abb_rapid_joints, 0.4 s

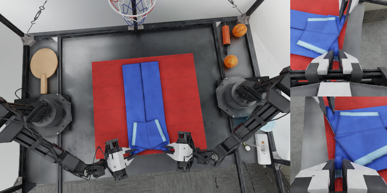R joints 44 4 30 -64 42 99, -208 -70 129, 11 73 -67, 99 -17 -2, 10. L joints -45 5 28 65 44 -102, -209 63 136, 14 -76 -64, -98 -21 3, 11. Camera -127 9 938, 18 -2 -98, -9 -100 0
T_ROB_R: MoveAbsJ [44.3,4.5,29.6,-63.7,42.3,99.1], vmax, fine, tool0;
T_ROB_R: g_MoveTo 10.3;
T_ROB_L: MoveAbsJ [-45.1,5.4,28.0,64.9,44.0,-101.7], vmax, fine, tool0;
T_ROB_L: g_MoveTo 11.3;

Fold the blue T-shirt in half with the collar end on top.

T_ROB_R: MoveAbsJ [33.2,-8.9,17.9,-31.5,50.2,55.6], vmax, fine, tool0;
T_ROB_R: g_MoveTo 0.0;
T_ROB_L: MoveAbsJ [-34.3,-8.1,17.0,32.7,50.0,-57.1], vmax, fine, tool0;
T_ROB_L: g_MoveTo 0.0;
